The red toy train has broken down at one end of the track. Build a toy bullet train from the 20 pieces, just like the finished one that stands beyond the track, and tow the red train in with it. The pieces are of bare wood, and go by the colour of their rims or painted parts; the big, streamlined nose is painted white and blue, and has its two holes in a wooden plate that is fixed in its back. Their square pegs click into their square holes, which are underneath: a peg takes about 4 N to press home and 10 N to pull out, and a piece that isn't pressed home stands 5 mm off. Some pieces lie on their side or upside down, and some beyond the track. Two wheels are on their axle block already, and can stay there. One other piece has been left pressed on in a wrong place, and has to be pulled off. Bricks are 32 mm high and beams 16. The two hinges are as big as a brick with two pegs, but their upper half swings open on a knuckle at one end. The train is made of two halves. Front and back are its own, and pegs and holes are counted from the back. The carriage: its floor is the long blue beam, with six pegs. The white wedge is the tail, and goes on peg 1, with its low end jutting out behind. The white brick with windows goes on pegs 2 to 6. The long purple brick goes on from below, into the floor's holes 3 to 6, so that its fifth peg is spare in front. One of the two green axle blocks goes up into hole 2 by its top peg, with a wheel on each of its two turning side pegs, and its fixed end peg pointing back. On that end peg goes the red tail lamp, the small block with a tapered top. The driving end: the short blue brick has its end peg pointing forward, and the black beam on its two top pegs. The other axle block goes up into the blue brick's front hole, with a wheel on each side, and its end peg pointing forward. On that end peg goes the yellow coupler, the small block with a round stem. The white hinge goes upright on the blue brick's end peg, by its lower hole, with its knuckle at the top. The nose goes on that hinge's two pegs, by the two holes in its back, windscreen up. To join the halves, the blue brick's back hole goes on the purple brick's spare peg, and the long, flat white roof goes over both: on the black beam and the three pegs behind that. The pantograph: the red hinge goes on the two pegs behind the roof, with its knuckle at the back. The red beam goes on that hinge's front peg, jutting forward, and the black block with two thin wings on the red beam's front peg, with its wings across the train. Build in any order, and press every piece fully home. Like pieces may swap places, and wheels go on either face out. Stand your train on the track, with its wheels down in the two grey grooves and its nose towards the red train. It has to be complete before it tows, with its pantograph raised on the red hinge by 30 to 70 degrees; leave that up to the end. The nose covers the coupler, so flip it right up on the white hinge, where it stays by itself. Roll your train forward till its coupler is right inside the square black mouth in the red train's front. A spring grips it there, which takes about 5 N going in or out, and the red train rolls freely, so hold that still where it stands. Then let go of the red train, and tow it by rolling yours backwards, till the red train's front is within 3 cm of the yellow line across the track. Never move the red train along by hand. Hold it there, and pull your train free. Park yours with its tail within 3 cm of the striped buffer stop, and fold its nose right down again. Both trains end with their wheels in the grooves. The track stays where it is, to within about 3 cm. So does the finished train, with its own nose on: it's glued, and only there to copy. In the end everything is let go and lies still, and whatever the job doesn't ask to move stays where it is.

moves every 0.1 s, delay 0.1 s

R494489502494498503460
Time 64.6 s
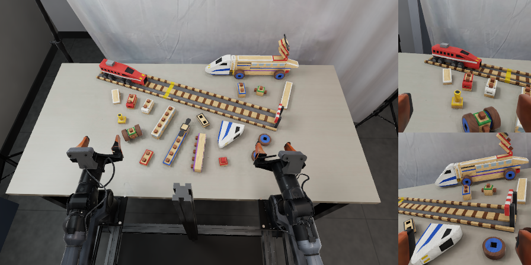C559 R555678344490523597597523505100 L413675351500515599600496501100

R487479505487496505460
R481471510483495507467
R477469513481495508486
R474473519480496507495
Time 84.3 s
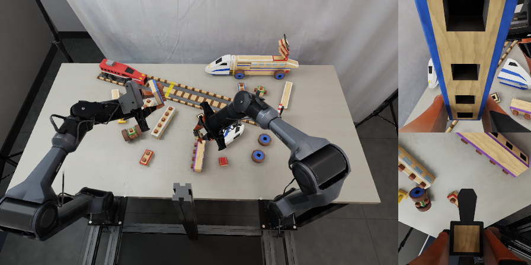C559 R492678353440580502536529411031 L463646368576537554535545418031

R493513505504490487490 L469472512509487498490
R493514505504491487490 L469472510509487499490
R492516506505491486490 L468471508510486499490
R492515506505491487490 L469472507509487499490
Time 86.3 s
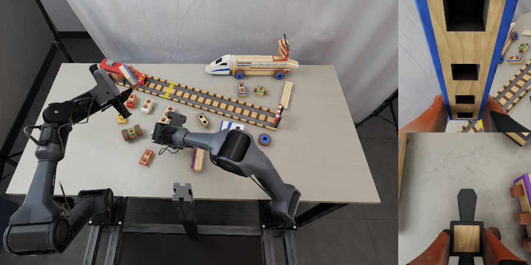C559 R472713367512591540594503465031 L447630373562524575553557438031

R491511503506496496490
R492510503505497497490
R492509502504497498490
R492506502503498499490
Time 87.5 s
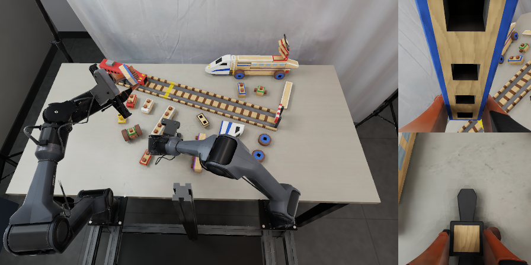C559 R469720368515587548595500470031 L447630373562524575553557438031

R499502499
R499501499
hold
hold
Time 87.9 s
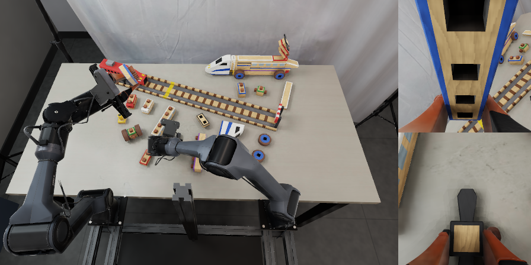C559 R469720368515586548596500471031 L447630373562524575553557438031

R500501500500500500521
R500501500500500500521
R500501500500500500514
R499498501
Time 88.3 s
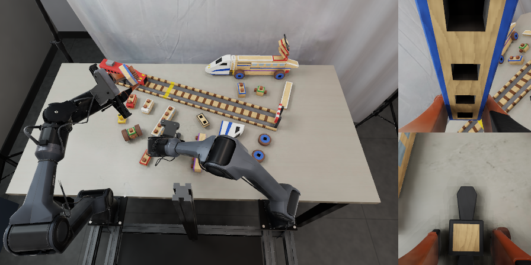C559 R469721368516586548596499471050 L447630373562524575553557438031

R499488496
R499479490499501501500
R511472487493505502500
R524468487488509504500
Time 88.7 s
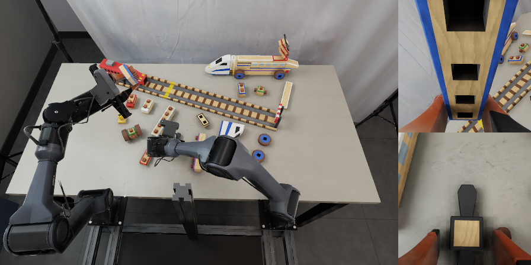C559 R468719367515587548596500471051 L447630373562524575553557438031

R522477492490507503500
R529482493487508503500 L492505504497493501490
R534484491485509504500 L484511508494486502490
R537481488482510507500 L475511513495479502490
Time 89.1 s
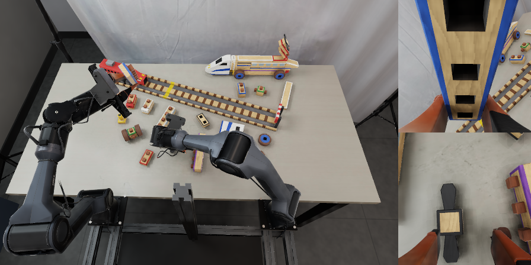C559 R474711363513592536593502463051 L446631374558525577556556439031

R536478486481511509500 L472507513498477502490
R532477484481510511500 L472497512504478501490
R529478481481510512500 L473490511508479500490
R525477480482509513500 L480481509514482499490
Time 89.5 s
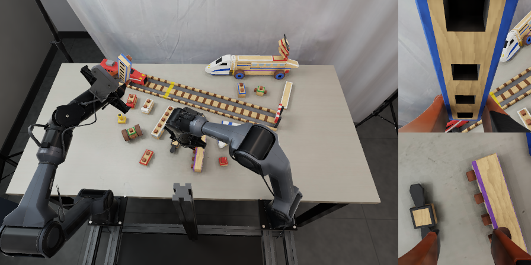C559 R484703359504599517587505451051 L438633380538528588569555453031

R523476479483508514500 L486474508518486498490
R519475478485507516500 L500469505522493498490
R517475478485507517500 L510468502524499498490
R514474478486507518500 L524474499523506499490
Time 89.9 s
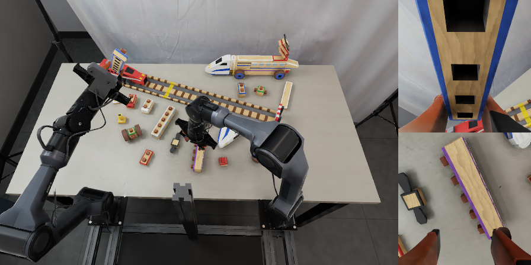C559 R489696354490599502581509442051 L435627383526513596576558472031

R512473479487507519500 L533480497521511500490
R509473480489507519500 L542492495517516502490
R507474481490506518500 L548501493513519504490
R505480485493504514500 L540506494508516504490
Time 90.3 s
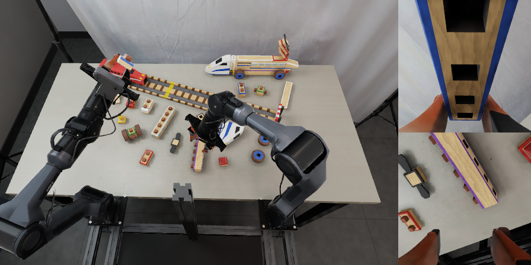C559 R493687348467594492571519432051 L445620382535488593576562479031

R504481486494504514500 L538510493505516504490
R504480486494505515500 L539515491504517504490
R504481487495505514500 L538515490504516505490
R503480488496505515500 L539520489502516506490
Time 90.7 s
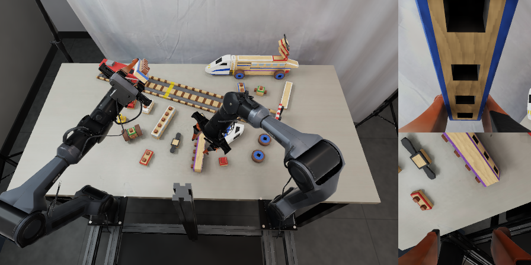C559 R494680344452587489563526427051 L456624381550486585569566470031

R503480489496505516500 L539523488501517505490
R503481490497504515500 L536523488500516505490
R502480490497505515500 L536525487499517505490
R502478490498505516500 L536527485498518506490
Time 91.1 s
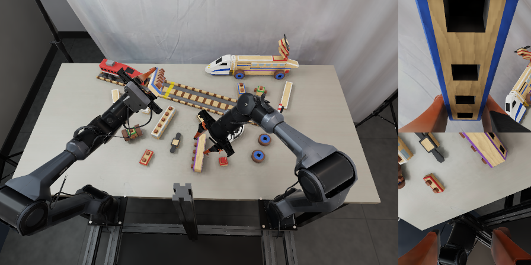C559 R495674342438578491553533422051 L467631378564488576560569460031

R502479491498505515500 L533527485498517505490
R502479492499505516500 L533529483497517505490
R502479493499506517500 L533531481497518505490
R502480494500506516500 L530529482497516505490
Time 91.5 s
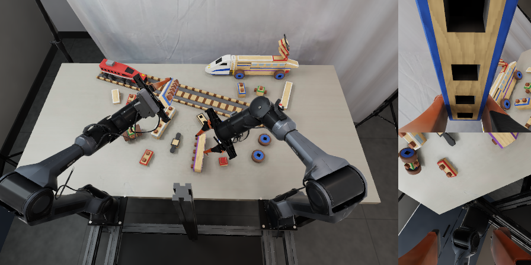C559 R496668340426567495542540419051 L476640375576494564549570448031

R503479495500506516500 L529530480496517505490
R503478496501507517500 L529532478495518505490
R503481496501506515500 L525529479495516505490
R504480497502507516500 L525530476494517505490
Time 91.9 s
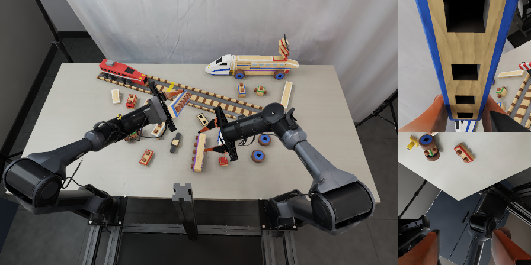C559 R497662339416554503528547416051 L485649370586501551536569438031

R505479498503508516500 L525532474494518505490
R504481498503507514500 L522528476495516504490
R505481499504507514500 L520527475494516504490
R506482500504507514500 L517525475494515503490
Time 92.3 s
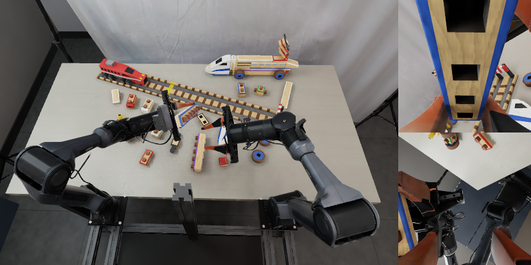C559 R498657339410541512513553416051 L491658364593509536522566428031

R506483500504507513500 L516523476494515503490
R504487499503505510500 L512517480496512502490
R502491499502502507500 L510514482497510502490
R501495499501501504500 L509510483497509501490
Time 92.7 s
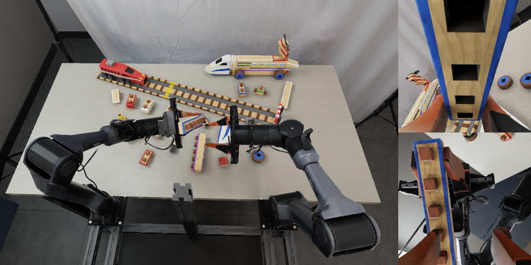C559 R500653339407530520501557418051 L495665359596514524511562422031

R501496498 L508510484497509501490
R500497498 L507508485498508501490
R500497498 L507507486498508501490
R500498499 L507506487499507501490
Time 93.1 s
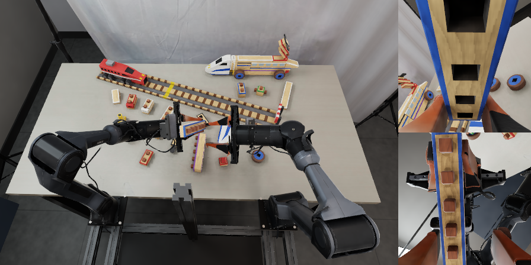C559 R500652339407529521499557418051 L496669356597516518505559419031

L506506487499507501490
L506506487499507501490
L505504489499506500490
L504501491499505500490
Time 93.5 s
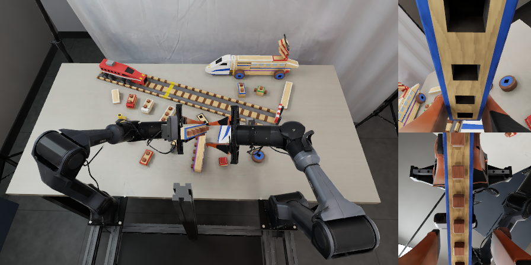C559 R500652339406528521499557418051 L497671354598517513501558418031

L503500492500504500490
L502499493500503500490
L502500493501503500490
L502500493501503500490
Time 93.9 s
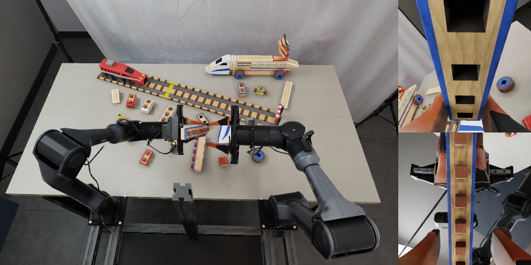C559 R500652339406528521499558418051 L498671354598517512500557418031

L502500494
L501500496
hold
hold
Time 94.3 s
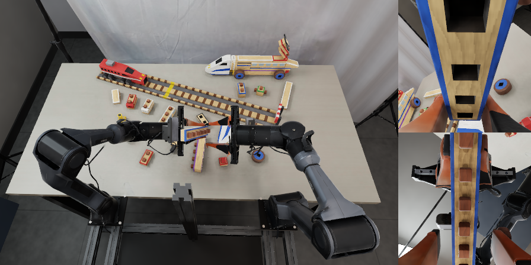C559 R500652339406528521499558418051 L498671353598517509498557418031

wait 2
R493503502500499501500
R487506505
R484508507501500502500
R486509509
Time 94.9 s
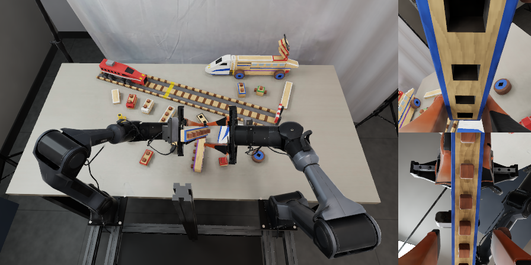C559 R498652339405526520499559419051 L498671352598517509498558418031

R488509509
R491507508
R492506506
R491505505
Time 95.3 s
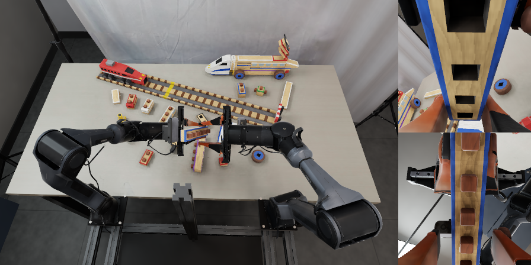C559 R494654341405524521498559419051 L498671352598517509498558418031

R490505505
R491505505500501500500
R494503505
R496503504
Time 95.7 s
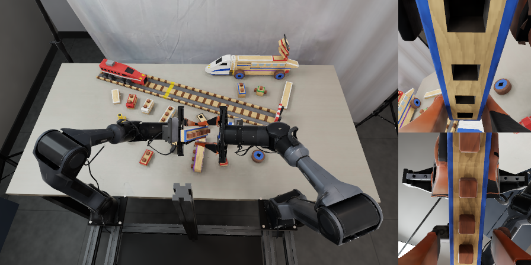C559 R491655342405524521497559419051 L498671352598517509498558418031

R497503503499500499495
R498504503499500499495
R498503502499500499469
R499503501500500499471
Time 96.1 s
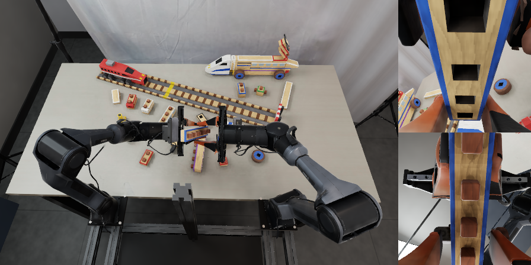C559 R491655342405524521497559419040 L498671352598517509498558418031

R499501501500500499485
R499501502500500499488
R499501502500500499488
R499501501500500499488
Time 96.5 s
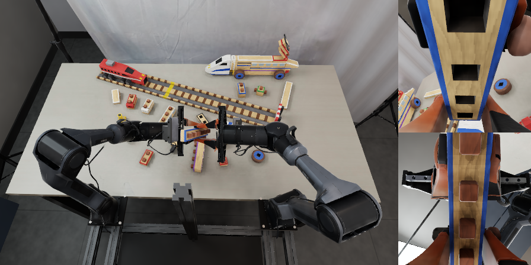C559 R491655342405524521497558419031 L498671353598517510498558418031

hold
hold
hold
hold
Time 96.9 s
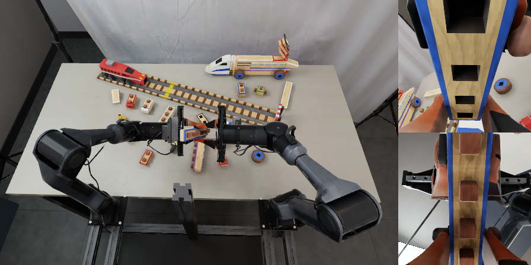C559 R491655342405524521497558419031 L498671353598517510498557418031

L501500499500500500521
L501500499500500500521
L500500500500500500514
R500497499 L498500503
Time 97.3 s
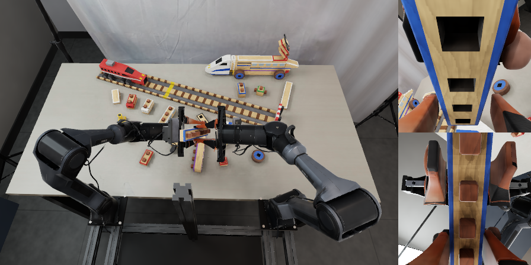C559 R491656343406526521498558419031 L498671352598517509497558418050

R500497499 L487498502
R500497499 L476497501500498501500
R500497499 L465496502502493505500
R500497499 L460497503504487508500
